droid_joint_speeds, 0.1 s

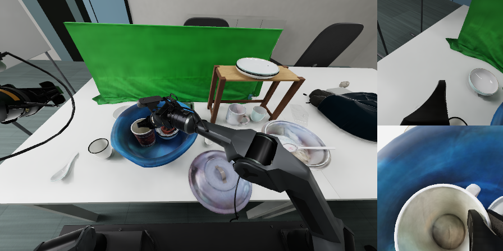R joints 53 139 -125 -14 38 32, 410 192 112, 52 46 -72, 52 -84 -16, 10. L joints 18 58 -54 19 31 -29, 296 434 312, 77 42 -48, 54 -83 13, 78. Camera 6 43 527, 68 -3 -73, -1 -100 3

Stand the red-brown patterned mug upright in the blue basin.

[-0.01, -0.01, 0.02, 0.01, -0.01, -0.01, 1.00, 0.00, 0.00, 0.00, 0.00, 0.00, 0.00, 0.22]
